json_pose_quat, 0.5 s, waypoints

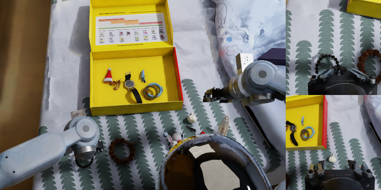R 420 -252 179, 31 15 -94, -18 -96 -22, 58. L 385 175 48, 14 0 -99, 0 -100 0, 8. Camera -41 104 1223, 46 -12 -88, -25 -97 0
{"right": {"position": [0.420, -0.252, 0.179], "rotation": [0.095, -0.979, 0.104, -0.151], "gripper": 0.058}, "left": {"position": [0.385, 0.175, 0.048], "rotation": [0.001, 0.998, 0.001, 0.070], "gripper": 0.008}}

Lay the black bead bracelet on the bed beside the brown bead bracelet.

{"right": {"position": [0.420, -0.252, 0.178], "rotation": [0.094, -0.978, 0.105, -0.151]}, "left": {"position": [0.383, 0.175, 0.032], "rotation": [0.001, 0.998, 0.000, 0.070], "gripper": 0.002}}
